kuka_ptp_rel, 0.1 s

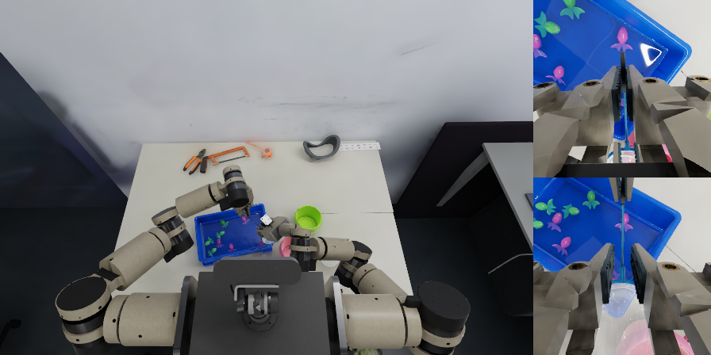R joints 148 -114 22 92 29 -99 -136, 354 16 161, 40 40 -83, 72 -70 0, 15. L joints -147 -116 153 -65 -42 105 -119, 412 76 152, 2 -7 -100, 71 -70 6, 4. Camera -91 -26 1241, 52 2 -85, 1 -100 -2

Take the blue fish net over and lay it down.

R: PTP_REL {A1 -0.04, A2 0.05, A3 -0.08, A4 -0.12, A5 -0.05, A6 0.17, A7 -0.02}
R: GRIP(14.3)
L: GRIP(1.2)
